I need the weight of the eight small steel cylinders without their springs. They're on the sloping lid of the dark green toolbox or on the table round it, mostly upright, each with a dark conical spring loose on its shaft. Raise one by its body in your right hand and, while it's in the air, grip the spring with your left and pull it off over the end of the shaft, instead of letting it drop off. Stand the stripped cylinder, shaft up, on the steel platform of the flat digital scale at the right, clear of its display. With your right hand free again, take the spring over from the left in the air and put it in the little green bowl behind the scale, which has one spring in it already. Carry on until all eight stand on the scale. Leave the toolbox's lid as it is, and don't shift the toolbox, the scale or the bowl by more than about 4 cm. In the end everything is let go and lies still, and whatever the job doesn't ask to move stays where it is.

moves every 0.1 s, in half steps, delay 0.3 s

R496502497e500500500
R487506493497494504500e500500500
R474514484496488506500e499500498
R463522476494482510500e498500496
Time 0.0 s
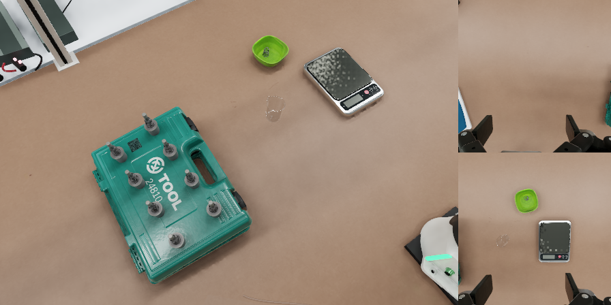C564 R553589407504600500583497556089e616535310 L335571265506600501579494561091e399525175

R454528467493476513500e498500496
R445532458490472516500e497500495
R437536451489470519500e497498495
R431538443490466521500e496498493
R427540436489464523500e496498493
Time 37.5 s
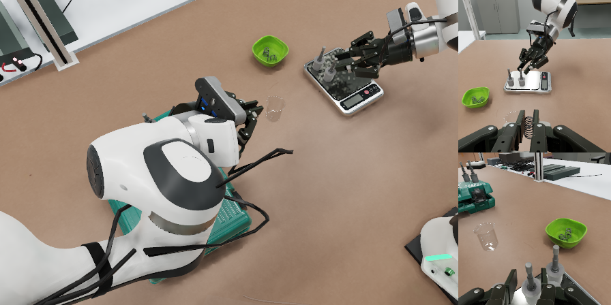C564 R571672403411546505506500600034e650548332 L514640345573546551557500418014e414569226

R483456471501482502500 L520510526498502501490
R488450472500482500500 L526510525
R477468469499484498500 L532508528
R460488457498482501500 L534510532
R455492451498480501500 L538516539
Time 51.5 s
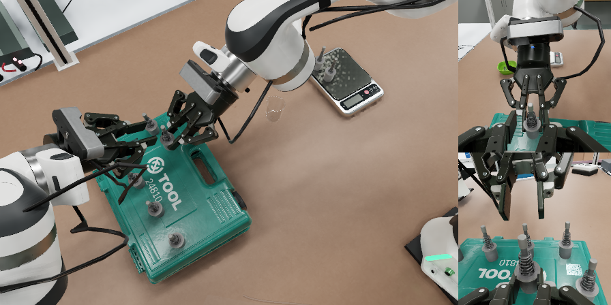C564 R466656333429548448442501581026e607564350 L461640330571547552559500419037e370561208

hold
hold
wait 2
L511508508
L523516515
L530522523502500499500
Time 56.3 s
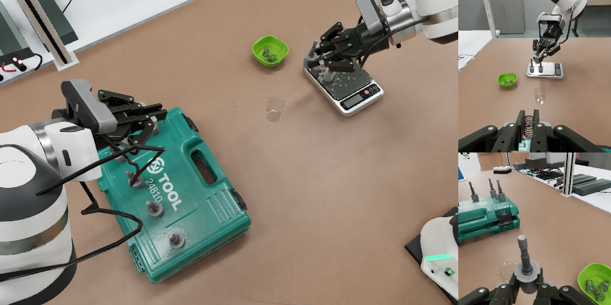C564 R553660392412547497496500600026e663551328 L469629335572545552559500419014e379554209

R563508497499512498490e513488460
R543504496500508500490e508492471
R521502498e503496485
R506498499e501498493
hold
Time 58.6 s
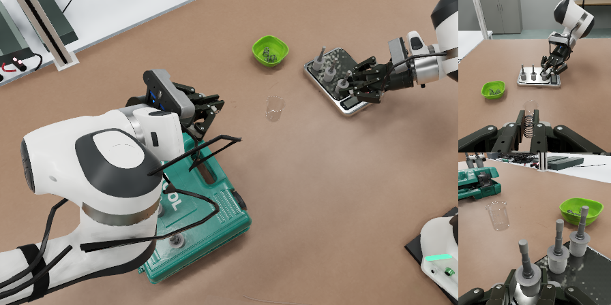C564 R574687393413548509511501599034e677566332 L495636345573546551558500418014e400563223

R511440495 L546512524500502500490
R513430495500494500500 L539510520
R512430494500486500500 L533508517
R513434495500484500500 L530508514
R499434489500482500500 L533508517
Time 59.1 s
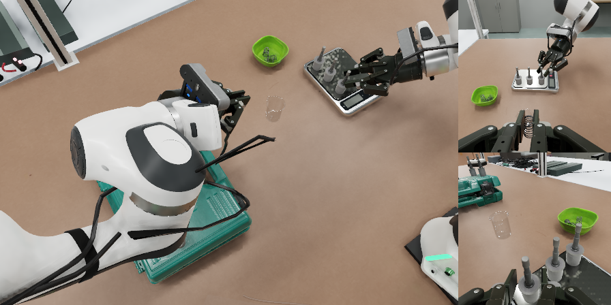C564 R576677393412547509510500600034e675558326 L508639350573546551557500418014e413567226

R486436480498478501500 L537508519
R484450481497482499500 L531508516
R472470481500484500500 L533508517500502500490
R457484468501482502500 L539510520
R446490465500482500500 L548510523
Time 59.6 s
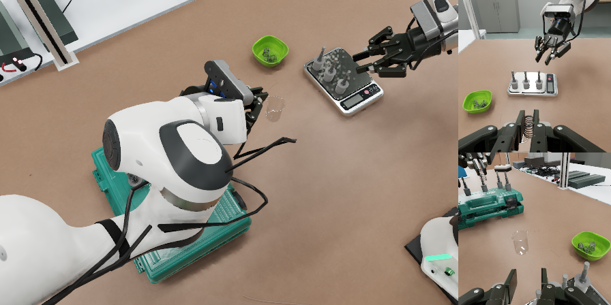C564 R575659389412547492492501600034e665546317 L518642354573546551557500418014e425573227

R446488469500482500500 L548512523
R448488468500482500500 L534508519
R449488470498482501500 L522506518
R446488469498482501500 L514504511
R446488469499480503500 L513502507
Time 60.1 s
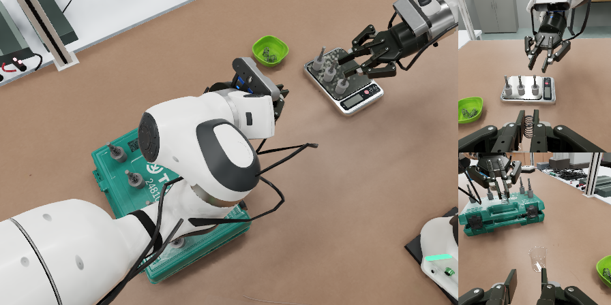C564 R562655380414546477474500597034e660545319 L529645359573547550556500417014e436580227

R449488470501482502500 L505500504
R450488472498482501500
R472494485500490500500
R472494489500492500500
R474494484499490503500
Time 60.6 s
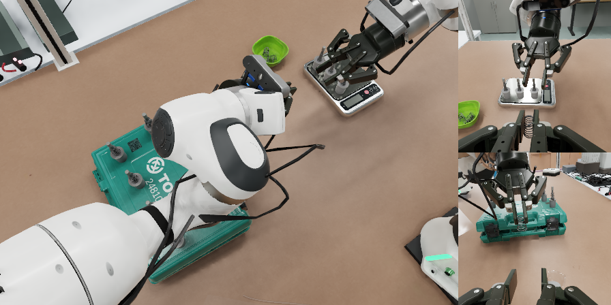C564 R549651372418545463459500591034e657545323 L532646360573547550556500417014e440584227

R465492480499488503500
R478498493
R488500495500496500500
R487498493500494500500
R482498491500492500500
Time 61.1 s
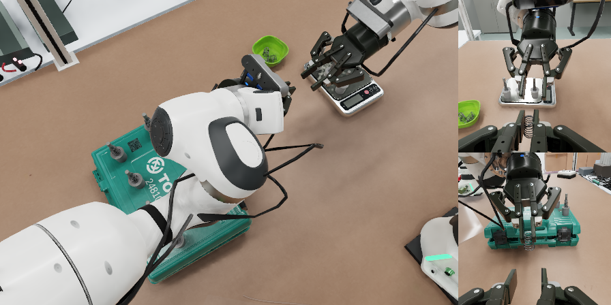C564 R541649367422544455451501587034e653546327 L531646360573547550556500417014e440584227

R484498495
R488500495499496503500
R488498495
R487498496500496500500
R489500496
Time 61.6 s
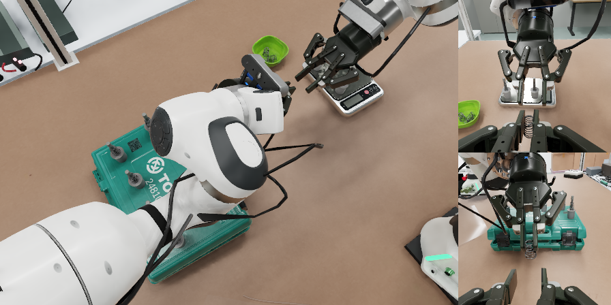C564 R538648364424544452447501585035e652547329 L531646360573547550556500417014e440584227

R493500499
hold
R502502504
hold
hold
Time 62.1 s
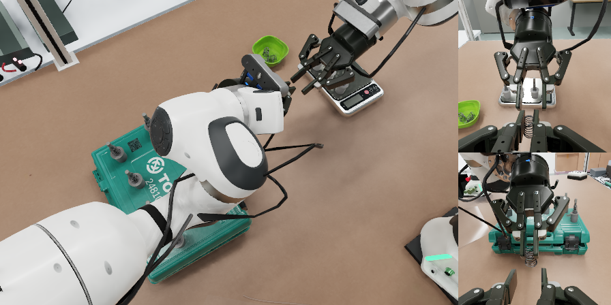C564 R536648363425544450445501583034e651547330 L531646360573547550556500417014e440584227

hold
R487508493
R474514484
R467518479
R470518481501500502500
R481512489
R485508492
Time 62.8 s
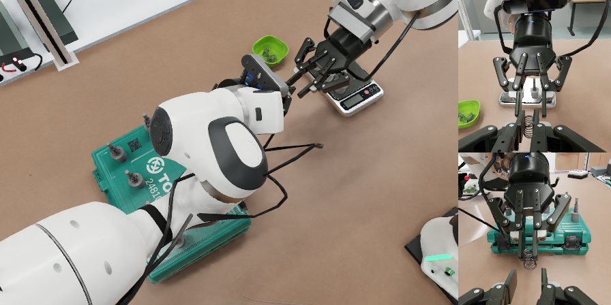C564 R531650360426545450445501583035e650548332 L531646360573547550556500417014e440584227

R489504496498500501465
R491502496498500501465
R495500498500500500468
R498500501500502500478
R498500501500502500482 L502500499498502501522
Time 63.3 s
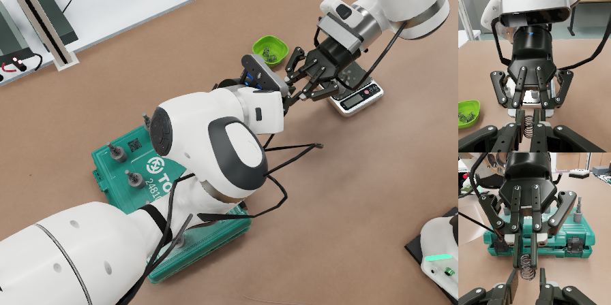C564 R528653358426544450444500583026e649549334 L531646360573547550556500417014e440584227

R498500501500502500482 L502500499498502501522
R505502506501500502482 L503498501500500500522
R513506507 L501500502501498502513
R523514524503508496490
R525520536506516490490
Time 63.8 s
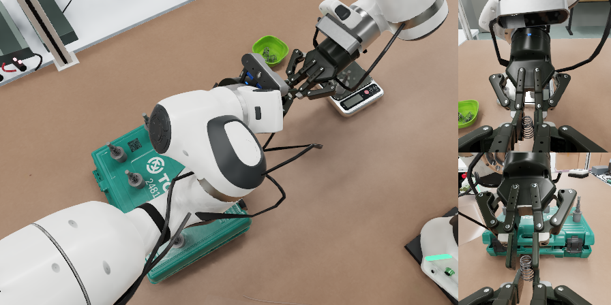C564 R528653359426545450444500583017e649549334 L531645360573547549556500417033e440584227

R519522546509522482490 L479498497
R510522546510526479490 L461498493
R503520555511530477490 L440496488
R505522554509530478490 L435494483
R503520555507528478490 L435496482
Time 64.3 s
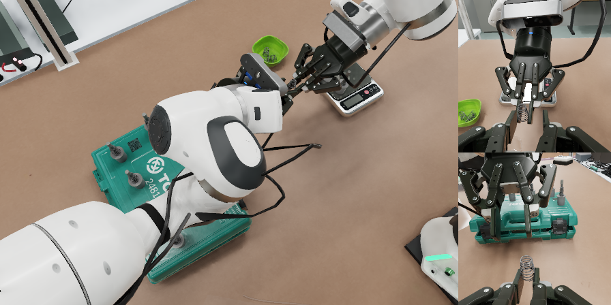C564 R533658370424555465458500591017e647546331 L527646360573547550556500417036e437582227

R501520555506528477490 L436496481
R502520557503528476490 L437494483
R502520557503528476490 L435496483500498500500
R505522558503528476490 L435496482
R505522558501528475490 L435496482
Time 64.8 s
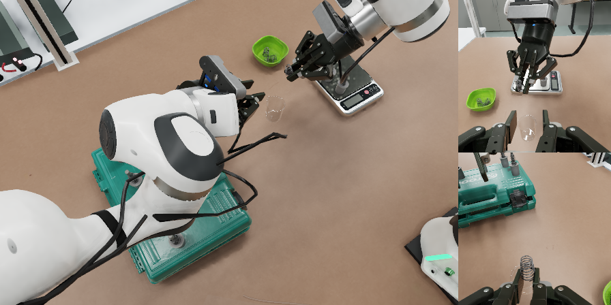C564 R534663385432573489485500599017e636542327 L510644357573547550556500417036e421573227

R505522558498528474490 L435494482
R506522560498528474490 L435496483
R508522559496528475490 L439496482
R505522558496528475490 L437496483
R504524561494528476490 L437494483
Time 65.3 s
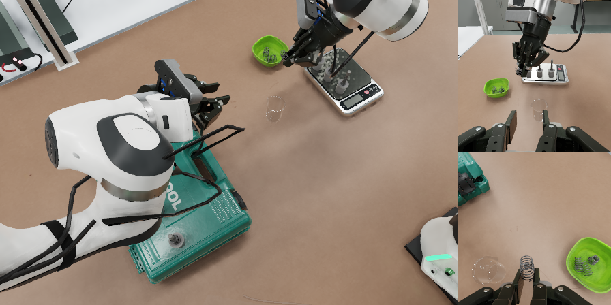C564 R535668400449586506512500599017e625542328 L492643354572547551557500418036e406567225

R506526560492528475490 L435496483500498500500
R507524562492528475490 L437496483
R507520562492528475490 L437496483
R504526556490528476490 L437496483
R505534554488528477490 L435496483
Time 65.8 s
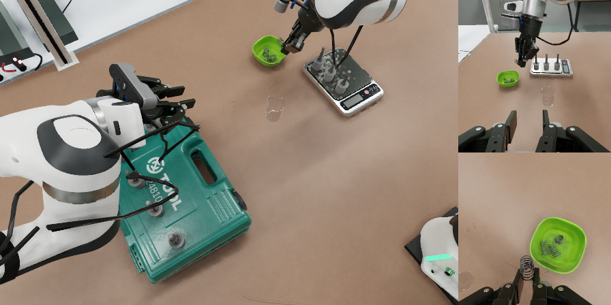C564 R537673414469594511536501593017e616546333 L476642351572547551558500419036e394563221

R504544543489524483490 L437496483
R502548530491518487490 L437496483
R505540513496508493514 L447496484
R501528506500502496509 L455498487
R503514501502500499509 L472498489
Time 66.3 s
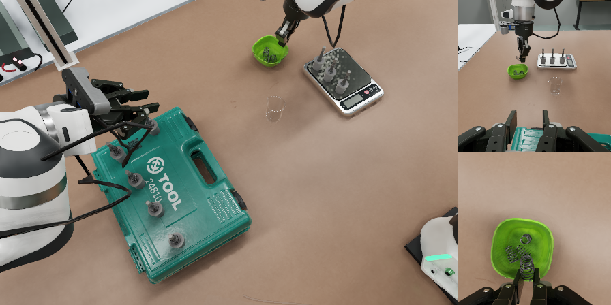C564 R538682426489599507557501582017e607556342 L459641348572547551558500419036e384559215

R503506501 L482498491
R503484501 L493500495
R503466501 L498502496
R496444493503490505525
R490442485505482511525
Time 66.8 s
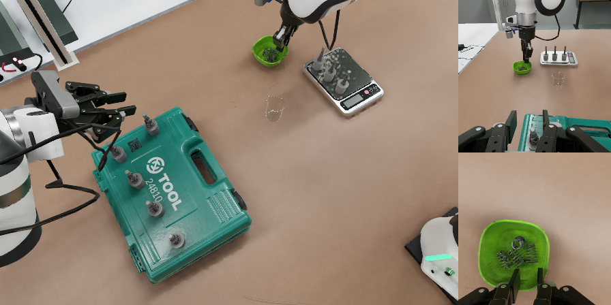C564 R538686427491599507559500581026e605559344 L450640346572547551558500419036e379556211

R492452484505484511522
R496470488504490507513
R494476492502490508500
R496478493502488508500
R498478492501490506500
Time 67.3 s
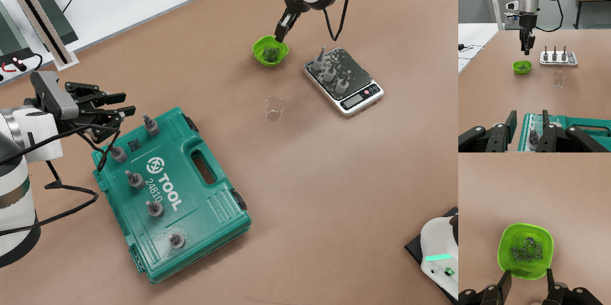C564 R536673426484598510550499587052e609552339 L450640346572547551558500419036e379556211

R496482493502494504500
R496488493502494504500
R499488494500494504500
R500488496500494504500
R500486496502494504500
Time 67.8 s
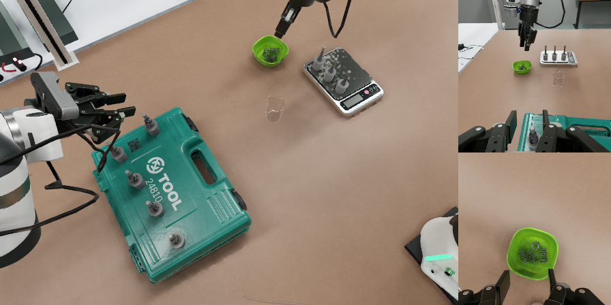C564 R534667425479597511542499591052e612550337 L450640346572547551558500419036e379556211

R499490494502496504500
R500496496
hold
hold
hold
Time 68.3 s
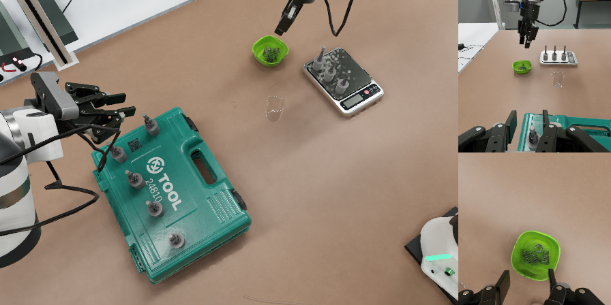C564 R534665424476596511539500592052e613548335 L450640346572547551558500419036e379556211

R495504494498496501500e500502504
R473512478496488505500e498508510
R443522455493478508500e495514516
R417528434491468513500e492520524
R400528418489462519500e492526529
R389522406490458525500e494530532
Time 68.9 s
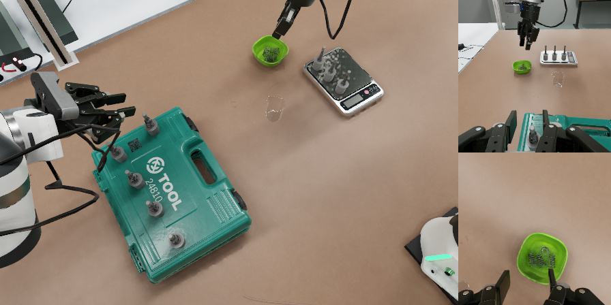C564 R528667419472596506530503595052e612550337 L450640346572547551558500419036e379556211

R381512394490454530500e493534535
R378498385490454534500e495534534
R380482384490456537500e498536535
R388468386491458540500e499536534
R399456394494462541500e502534530
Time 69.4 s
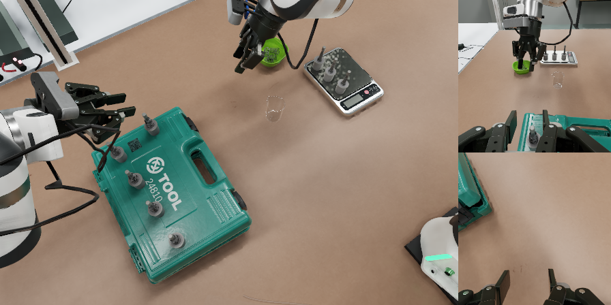C564 R497671391453586482487513598052e610557344 L450640346572547551558500419036e379556211

R413446405495468538500e502532526
R427442418496474536500e503528523
R443446437496480531500e503524519
R462460456497486524500e503518514
R479476477498492514500e502512508
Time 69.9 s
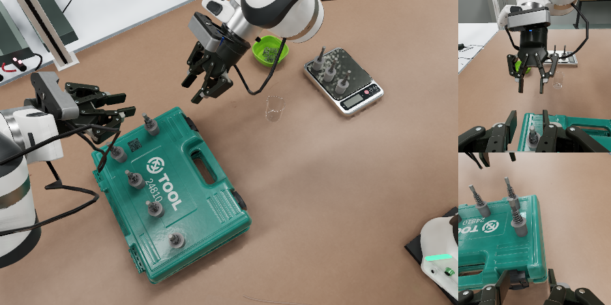C564 R473660365437567461453507588052e610564351 L450640346572547551558500419036e379556211

R491490491498498505500e502506504
hold
hold
hold
hold
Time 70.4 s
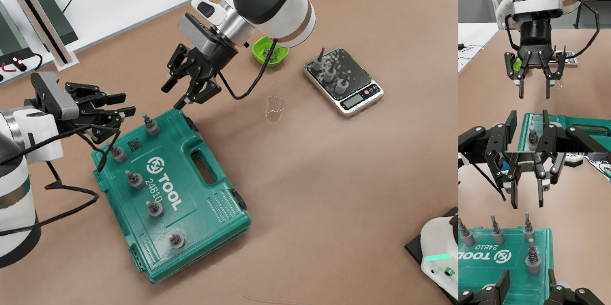C564 R466653357431556454445501583052e609568353 L450640346572547551558500419036e379556211

R487520491
R473538482
R461556477
R460554478
R466546481
R469544484
R478534489
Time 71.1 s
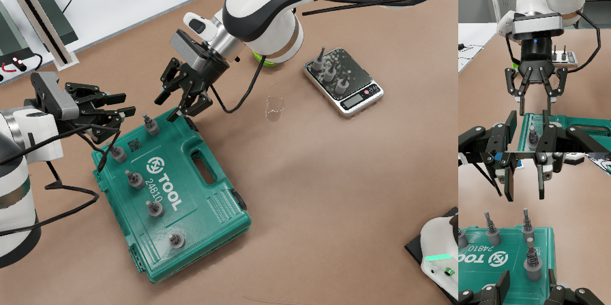C564 R460662352431556453445502583052e604574355 L450640346572547551558500419036e379556211

R483526493
R492514497502498499460
R493510499502498499460
R496506497502498499460
R499504498500500500461
